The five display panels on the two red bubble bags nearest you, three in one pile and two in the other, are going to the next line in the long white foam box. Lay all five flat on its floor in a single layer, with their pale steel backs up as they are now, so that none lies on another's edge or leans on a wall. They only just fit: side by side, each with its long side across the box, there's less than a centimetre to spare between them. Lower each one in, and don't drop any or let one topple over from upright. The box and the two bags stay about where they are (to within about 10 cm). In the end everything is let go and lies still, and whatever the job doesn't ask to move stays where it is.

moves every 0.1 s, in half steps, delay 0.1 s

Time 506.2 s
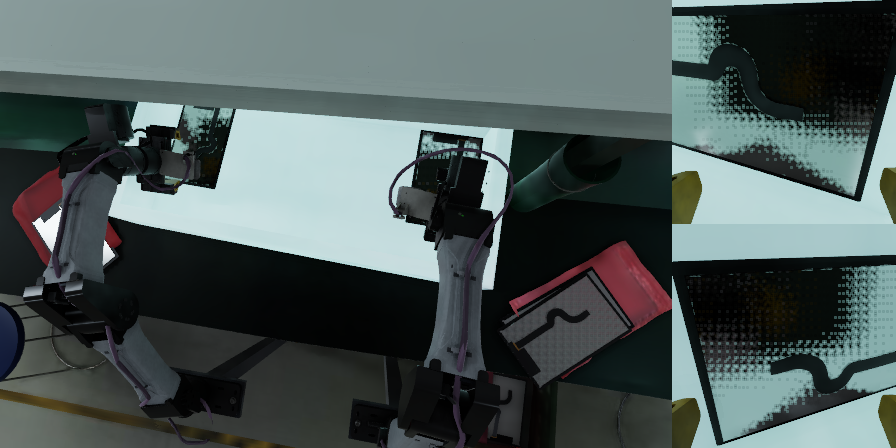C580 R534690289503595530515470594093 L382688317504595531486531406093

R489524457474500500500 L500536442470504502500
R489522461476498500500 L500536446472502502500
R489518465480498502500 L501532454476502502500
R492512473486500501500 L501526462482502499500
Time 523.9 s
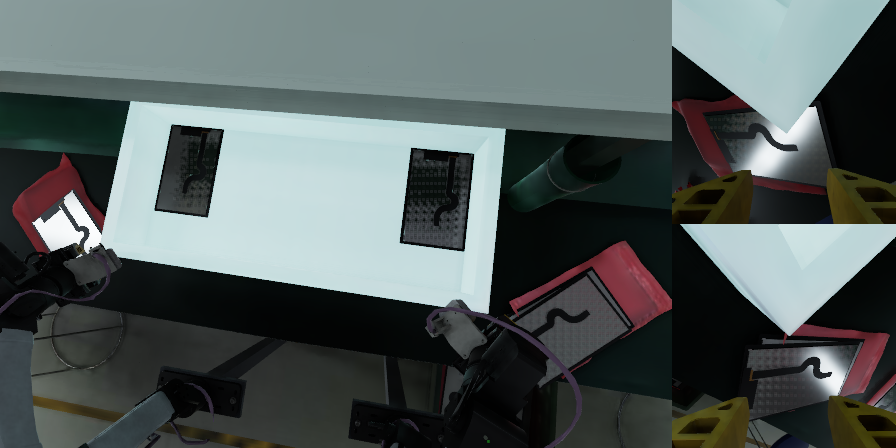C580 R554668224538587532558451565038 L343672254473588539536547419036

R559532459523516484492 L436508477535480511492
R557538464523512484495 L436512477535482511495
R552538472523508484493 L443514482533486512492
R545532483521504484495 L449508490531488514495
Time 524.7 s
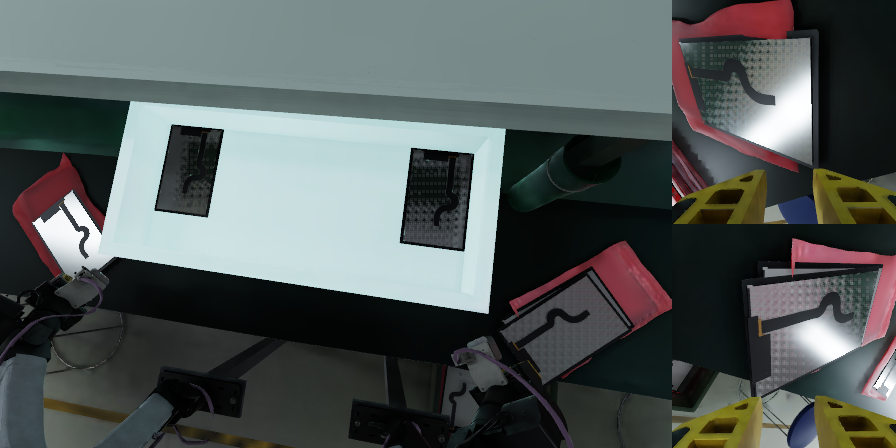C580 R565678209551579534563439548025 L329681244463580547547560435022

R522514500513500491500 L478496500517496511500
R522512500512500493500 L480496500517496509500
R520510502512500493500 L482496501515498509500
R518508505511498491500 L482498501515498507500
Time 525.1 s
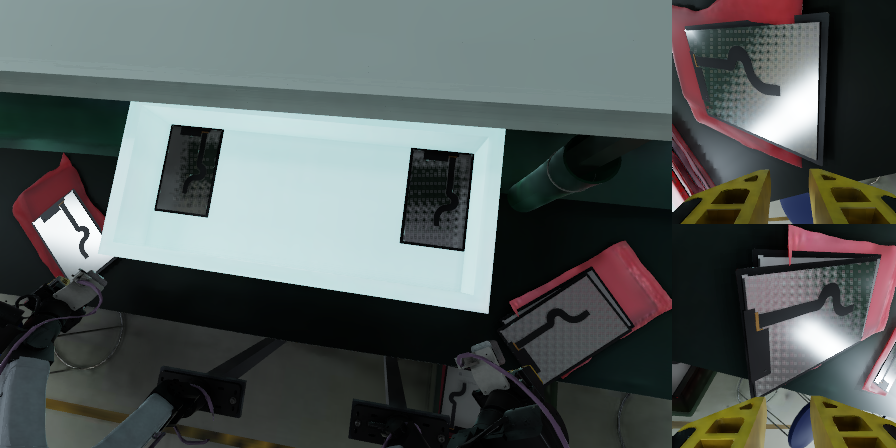C580 R567680207553577535563436545022 L327682243460578548548563439020

R516512503509498491500 L484500501515498507500
R516512503510500493500 L484504499513498507500
R515506507508498493500 L488502503510500505500
R513504509508498493500 L492498505510500505500
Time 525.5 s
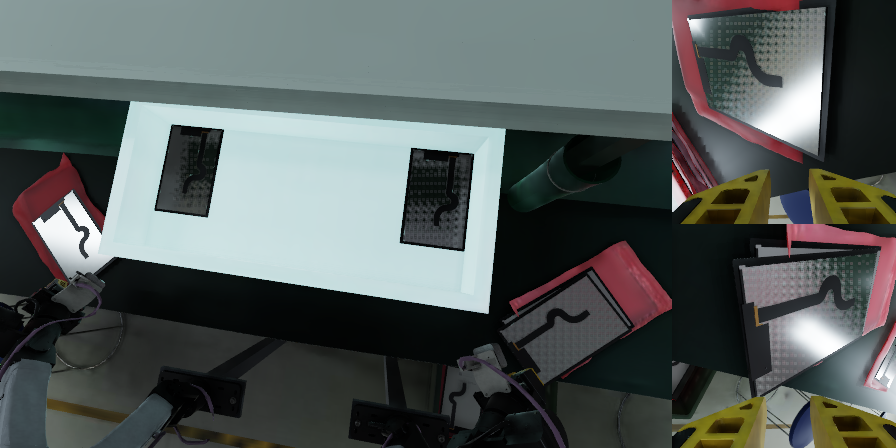C580 R568682205555576536563435543022 L325683241458576549548564441020

R511504509506496496500 L494494506510500505500
R509504509506498496500 L494494506508500505500
R509504509506498496500 L496494506508500505500
R509504509506498496500 L496494506508500505500
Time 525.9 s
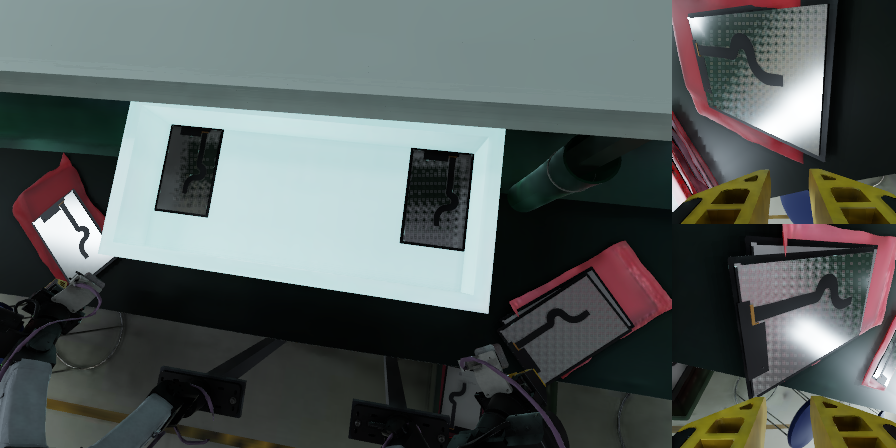C580 R569682206555575537562434542022 L325683242458576550548565441020

R507504508504498498500 L496494504508500503500
R506500506 L496492504506500504500
R504498504 L496490504
L500494502
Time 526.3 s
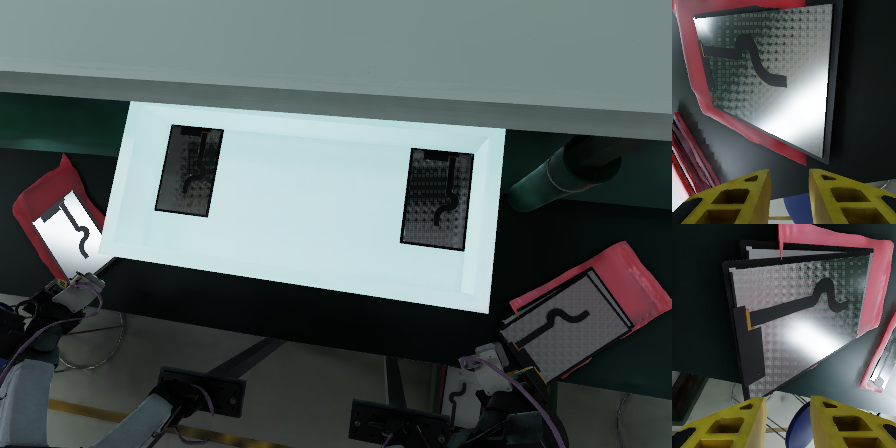C580 R570682207556574538561432542022 L324683242457574552547568443020

L502496500
hold
hold
hold
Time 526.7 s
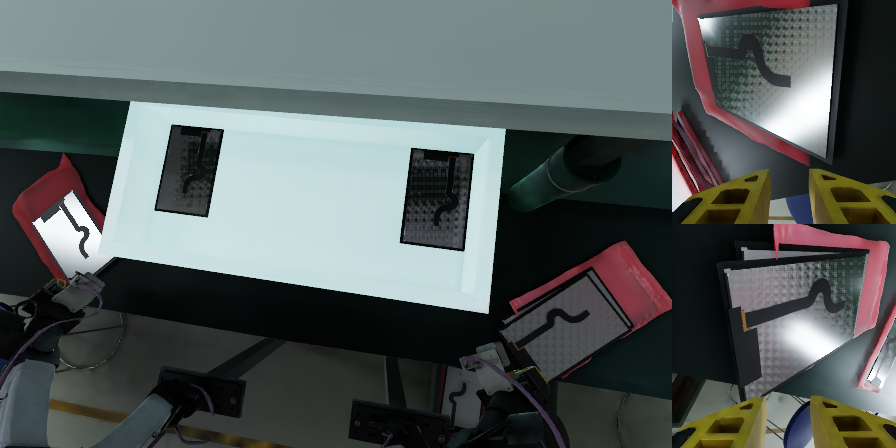C580 R570682207556573539560432541022 L324683242457573553546568443020

hold
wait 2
R502532500 L496530502
R504562500 L492558505
R506568500 L492568507
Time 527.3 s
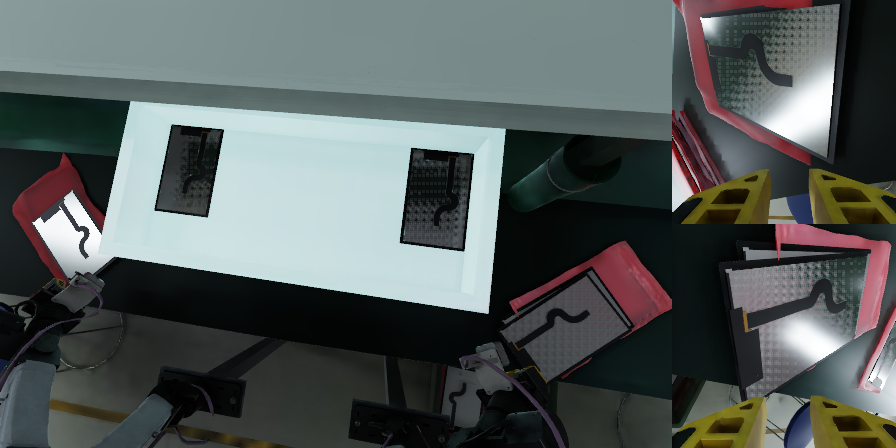C580 R569686206555574538561433542022 L324685242456573553546569444020

R512564505 L487578509
R523556510507498489500 L481574513
R525542514509498487500 L479560516504498506500
R527524516509498487500 L481548513504498506500
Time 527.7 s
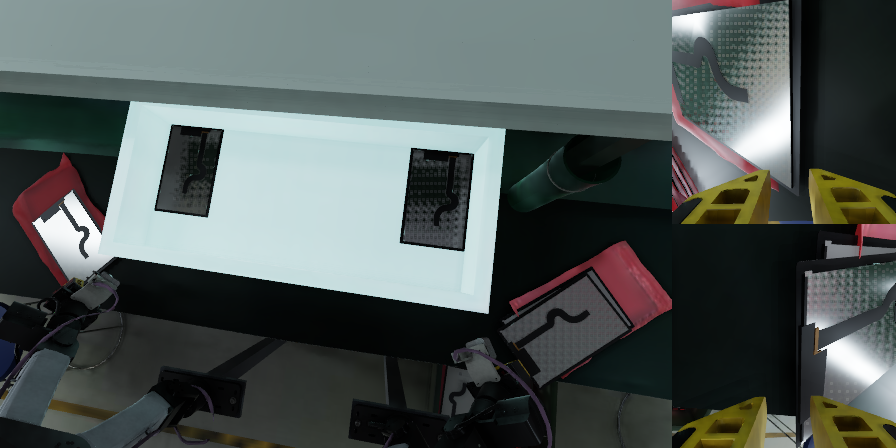C580 R568702204551579535565438544022 L324699242459576551549566442020

R530502522511498483500 L479532516505498508500
R532496524509498487500 L475518520503500508500
R530498522505500492500 L477516520
R530498522504500496500 L478512522
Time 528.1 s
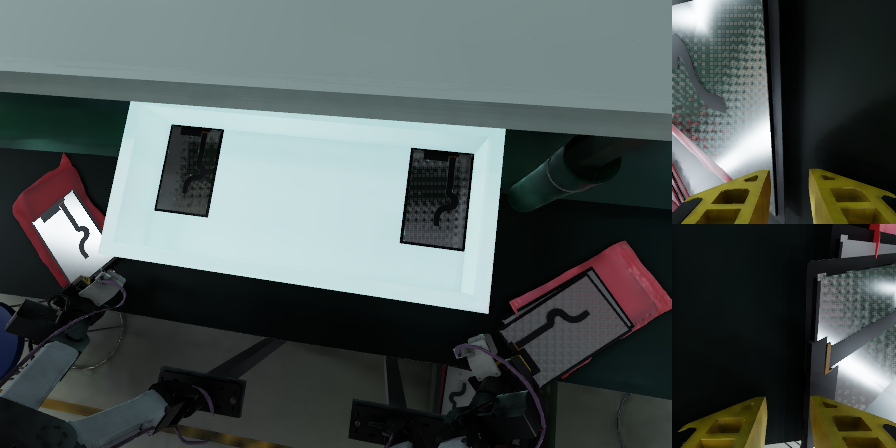C580 R572703207555574538561433542022 L322703244457574552548567444020

R528500522 L474506526
R519500515 L472506528
R511500509 L472508526
R504502504500500500478 L477508518
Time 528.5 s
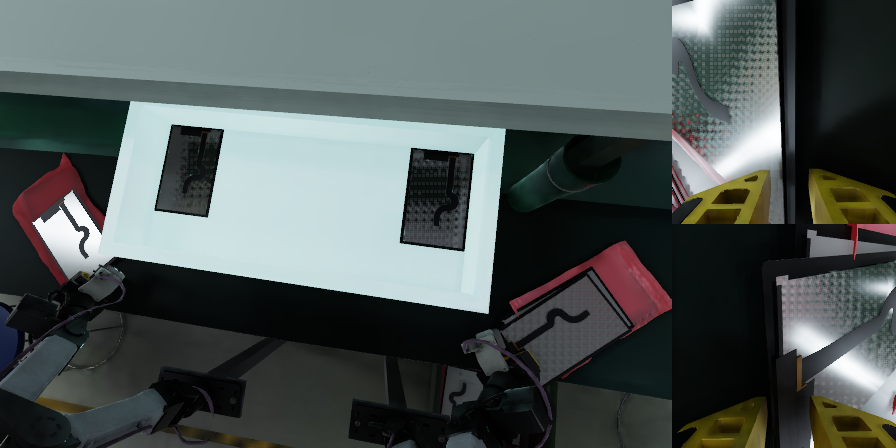C580 R576703209556573539560432542022 L320703247457573553547568444019

R502502504500500502478 L483508511
R500492502505500492485 L488508505498498500480
R494486498511500485486 L488508505498498500480
R494464498518500473486 L490494503507496510487
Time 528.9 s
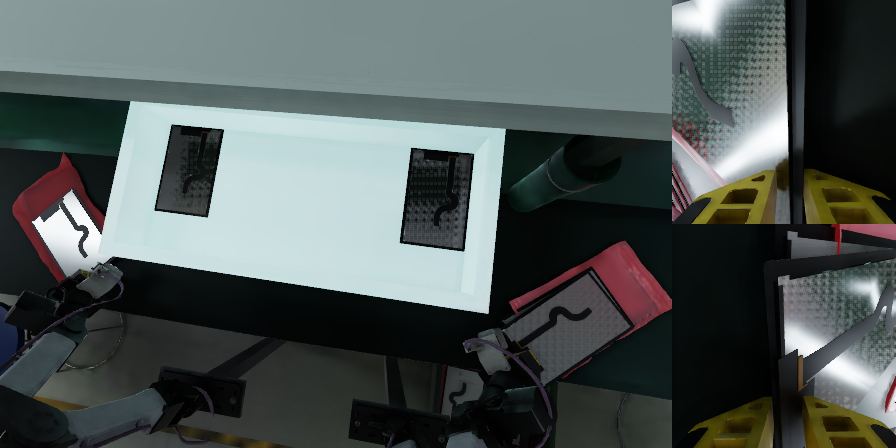C580 R576702210559569541557428539013 L319703248457573554547569444013

R496442500524500466490 L494482500515496515487
R507416508522500470488 L494458500526498524487
R517396513518500477490 L496436500534498530490
R530380522507500491492 L491408509530500526489
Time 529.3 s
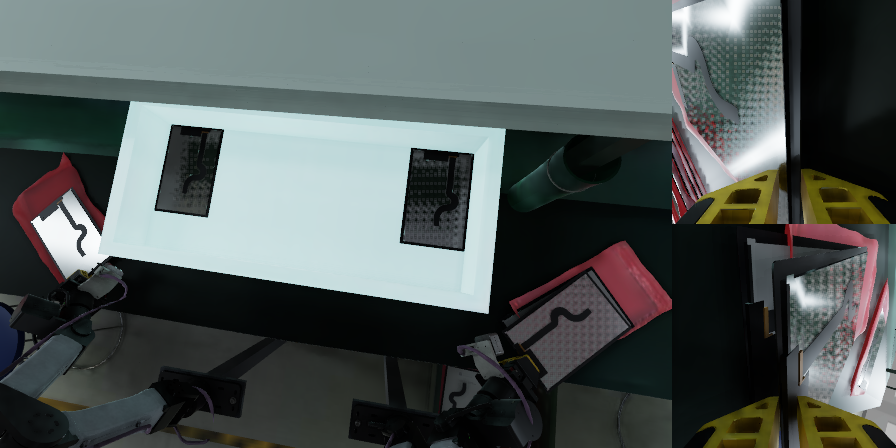C580 R576692210569555548545416532007 L319700248451564559541577451009

R540374529498500504493 L481388517526500522491
R549380536488500521495 L468368530513500511492
R547398535478500534500 L461360539502500502493
R519408517480502532500 L452360552487500491494
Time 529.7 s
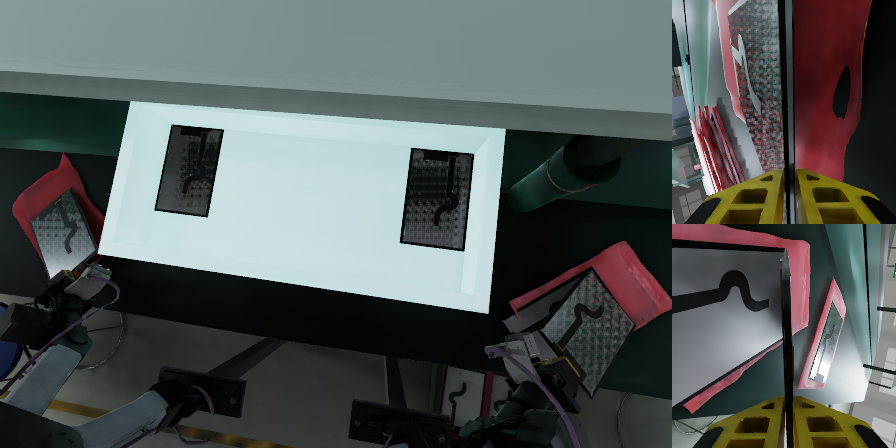C580 R586670216567558547548419533003 L315683251446555564535583458005

R496392500487502519500 L456374551476498480495
R479370490494502506500 L482386525476498478500
R481352489 L504398498481498481500
R485338491504502494497 L518402477485496485500
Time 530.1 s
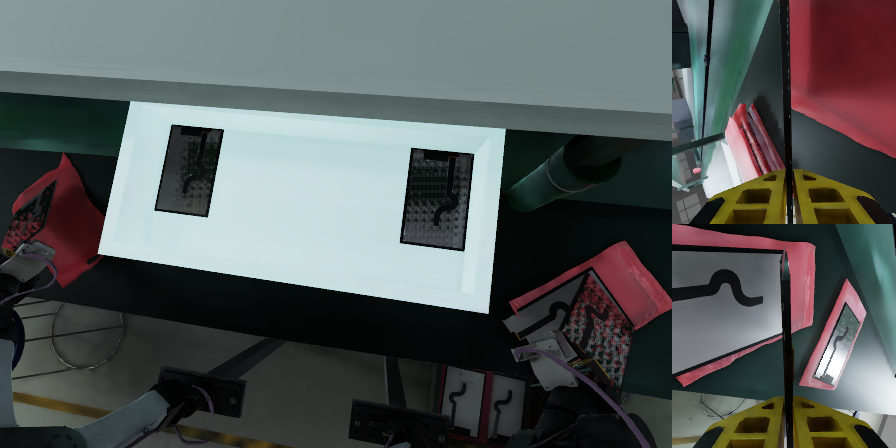C580 R586656216559569542557428539003 L308660260450562561539579453003

R485334493505502492497 L520384474489498491497
R488382495503502492497 L513374483
R492432497504502494497 L507382489503498508497
R496476498 L507408491505500510497
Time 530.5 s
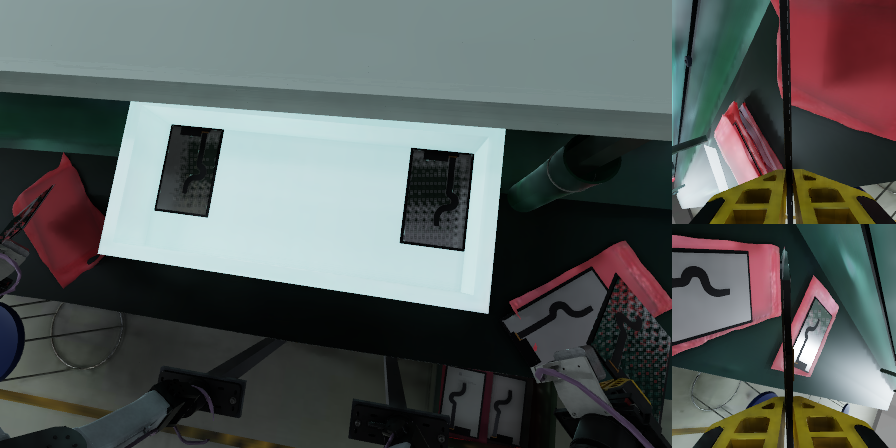C580 R584637215561567543555426538003 L310649258455569557545573448003

R500484500 L505430492503498508497
R506474506505502492497 L500434494505498510497
R511466507507502487497 L496430498507500512497
R513466507507502487497 L492430501509500513497
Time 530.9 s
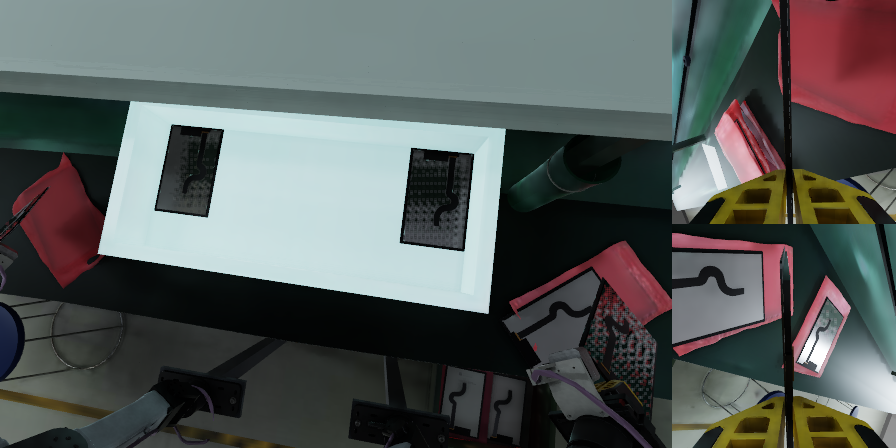C580 R583639214558571541558429540003 L312644256456571555547570447003

R513466507507502487497 L490430503509500515497
R511468507507500489497 L490432505509500515497
R508474505507500491497 L490432505509500513497
R504484504504500494497 L490438505509500513497
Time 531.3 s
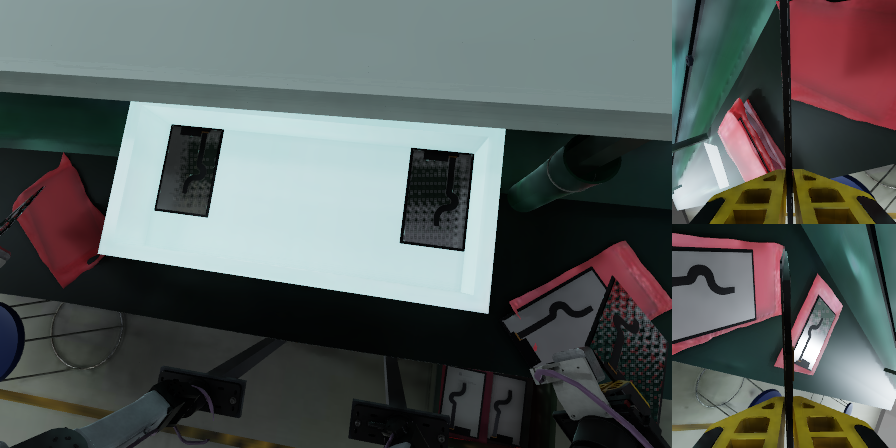C580 R584636215561567542555426538003 L313640256456571555547570447003

R500494500 L488448507507500514497
R498496500 L488458507507500514497
L488460507507500514497
L486458507509500513497
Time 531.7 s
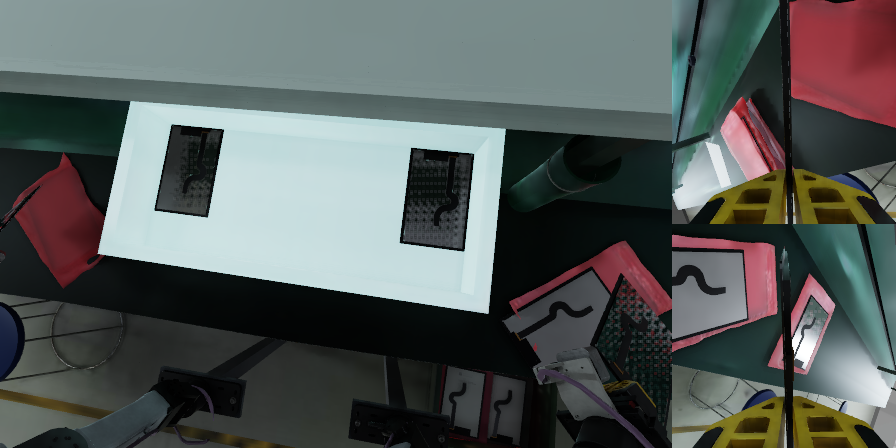C580 R584635216562566543555425538003 L313639255456571555547570447003

L484458507509500513497
L486460507507500514497
L488466507507500512497
L490478505505500510497
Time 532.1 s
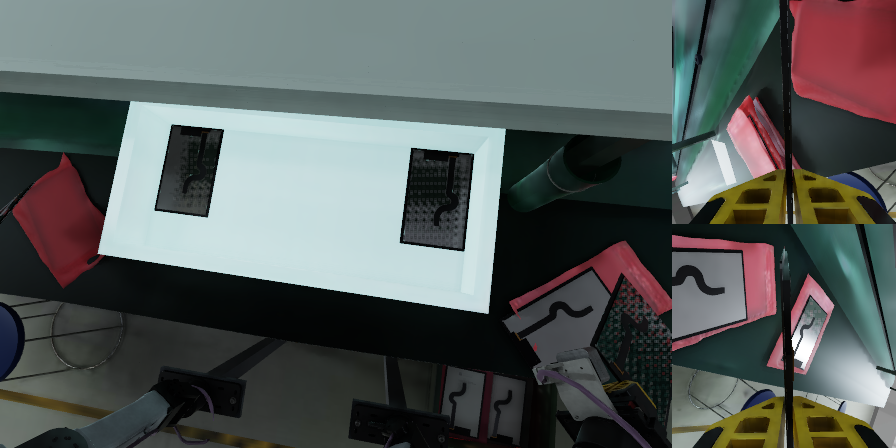C580 R584635216562566543554425537003 L312635256454568557545573448003

L494488502502500506497
L498492500
L500496500
L500496500
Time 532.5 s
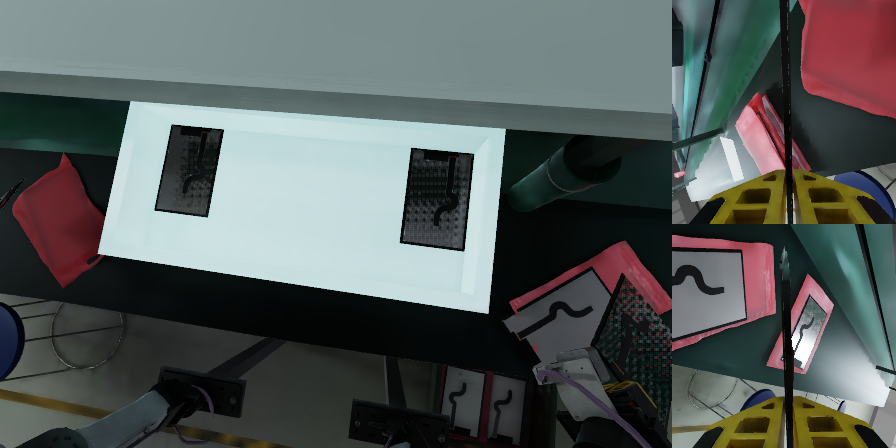C580 R584634216562566543554425537003 L311634256452567557543575449003

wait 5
R471502510500492502497 L530496502500508500497
R444502522500486502497 L559496506500514500497
R420502530500480502497 L585498506500520500497
R412508531500480504497 L601510508500524496497
R416524526496482506497 L601522508498524494497
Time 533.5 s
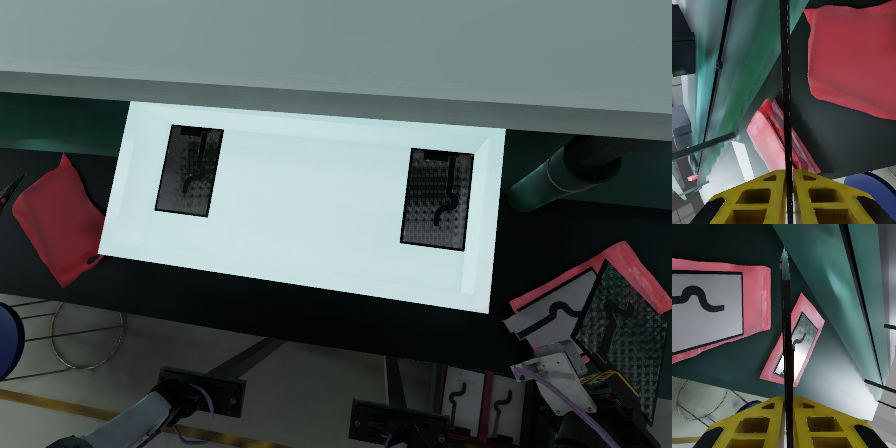C580 R574630221559562552547422541003 L320629257453563562536578448003

R420534524493484509497 L597532509495524490497
R422536524491484509497 L597536509493526490497
R422532524493486509497 L599534509493526488497
R424530524492486507497 L601534506493526488497
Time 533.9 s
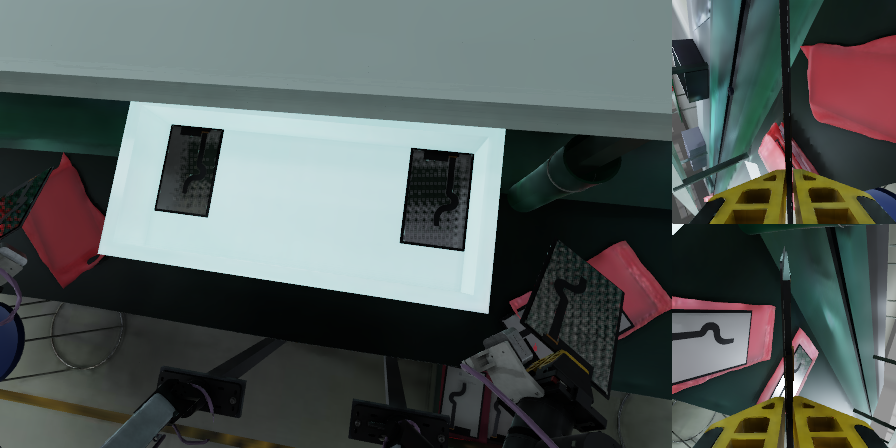C580 R559630227551563559541422548003 L334628259460562567528578445003

R423530522492488507497 L601534506493526488497
R427530522492488505497 L601536504491526489497
R429530521492490505497 L599538505491526489497
R431530521492490503497 L598538503489524489497
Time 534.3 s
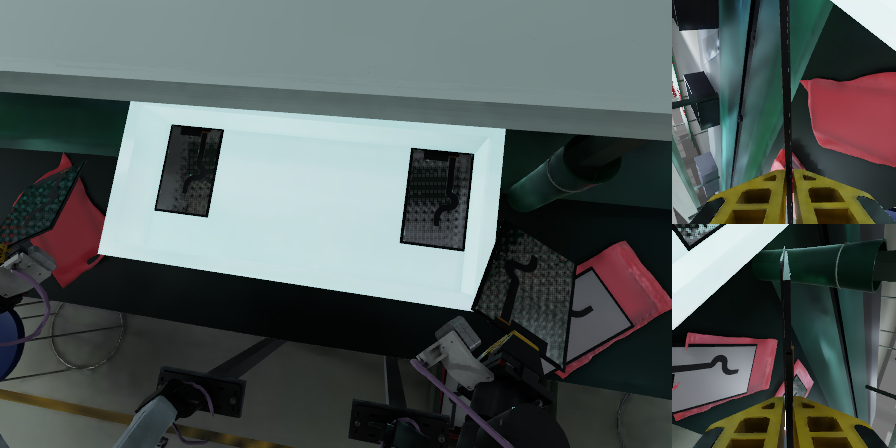C580 R544630233542563565535423553003 L349627261469561573520579442003

R432528523492490503497 L598540501489524489497
R434526523492490503497 L596540501489522489497
R436524525492492501497 L590540499489520489497
R436524527492492501497 L588540499487518489497
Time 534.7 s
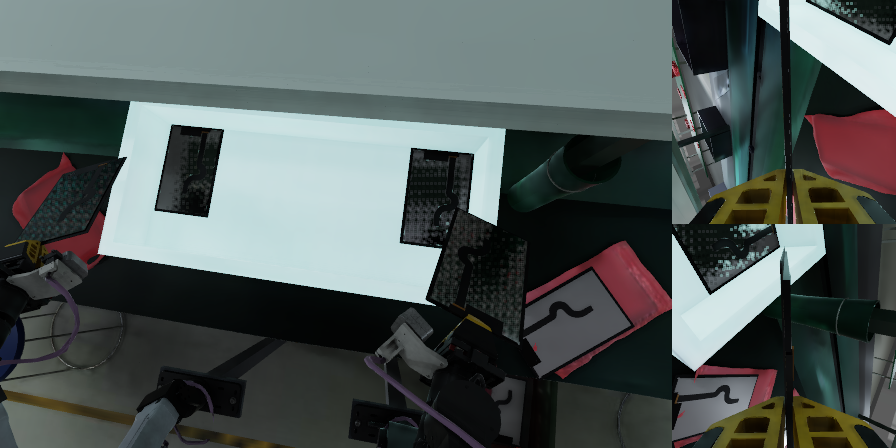C580 R530631238532564570529423557003 L365627263481561577511579440003

R436520531494492498497 L586540498487516489497
R436512531496492498497 L586542498485514491497
R438504533498492498497 L584542498485514491497
R436502535498492496497 L580540498485514493497
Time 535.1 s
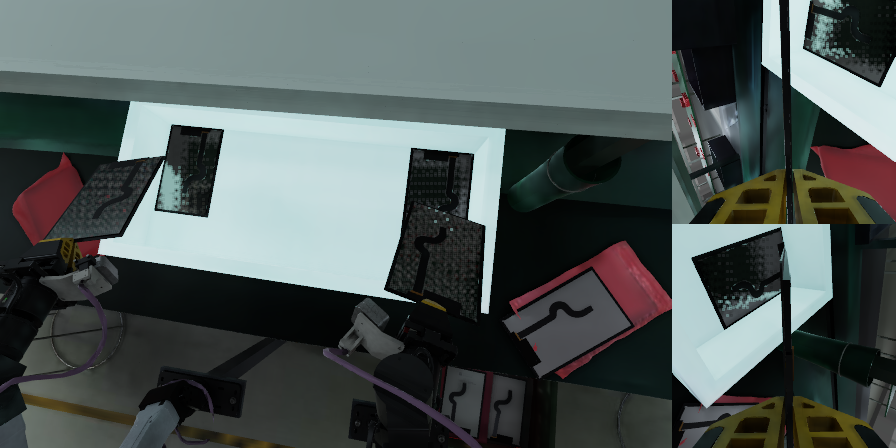C580 R516633243524566572522425562003 L380626264491561579503579439003

R436504535498492496497 L578540498485512493497
R434506535498490496497 L578540498486512495497
R437506537500490496497 L578540498486512495497
R437506541500488496497 L576544502486514495497
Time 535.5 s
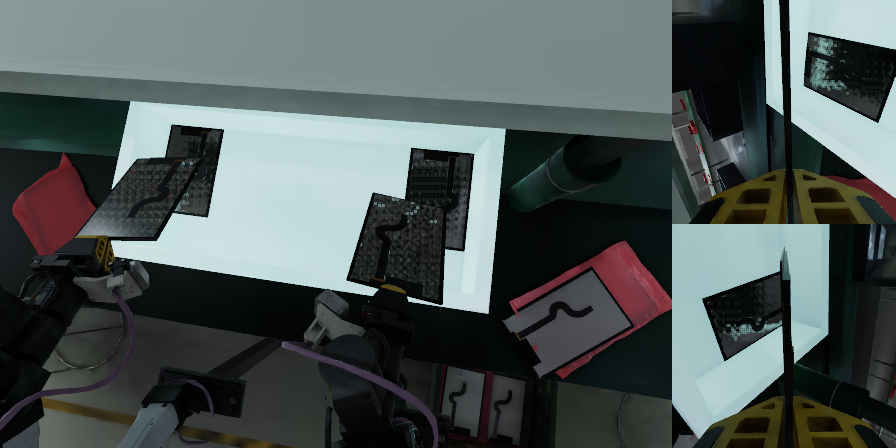C580 R502633248516567573515426565003 L395627265502562579496579439003

R435506547502488496497 L573548509488514497497
R442518557504488498497 L564562523488510497497
R449528564504490498497 L557574540488506497497
R469544571504496498497 L538586557488500499497
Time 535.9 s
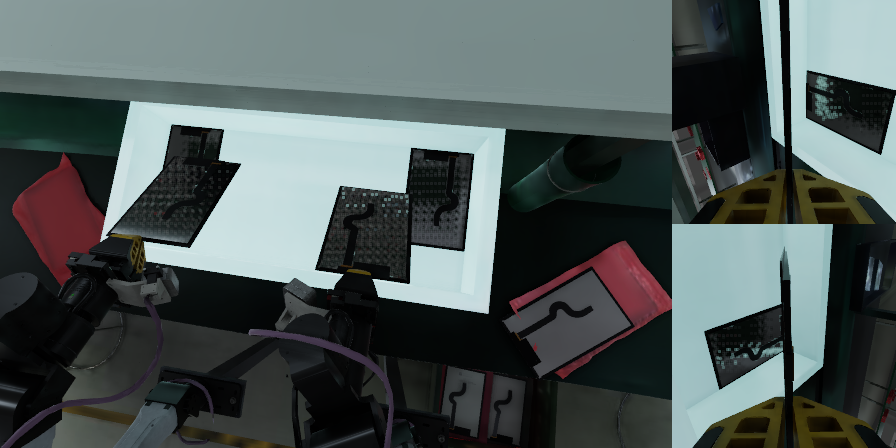C580 R492635255510567574509426566003 L407630267510563577490578438003

R480558576 L523590564490496499497
R492570575 L511590567494494498497
R502580574 L507586568498494498497
R512584573 L509584570
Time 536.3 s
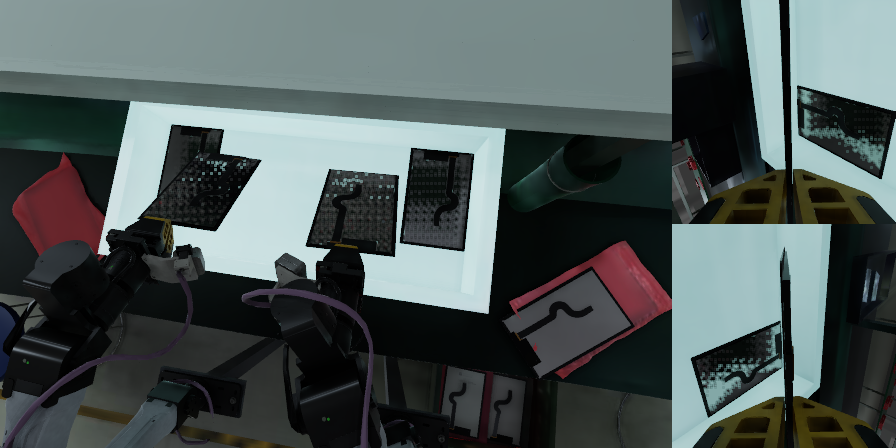C580 R489643265508567574509425566003 L410641276510566575489575435003

R514582573 L509584570
R509576570 L509580566
R509568562 L506574556
R508558552 L505566546
